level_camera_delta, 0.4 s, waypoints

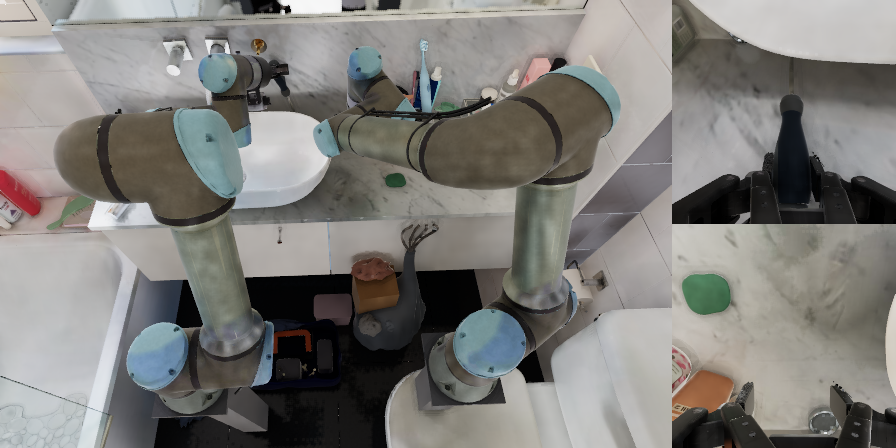R 55 872 828, -1 97 23, -100 0 -3, 70. L -172 729 931, 25 59 76, -96 24 13, 33. Camera 959, -1 85 52, 100 1 0

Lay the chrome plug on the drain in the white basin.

R434565611500500500499 L500500500500500500467
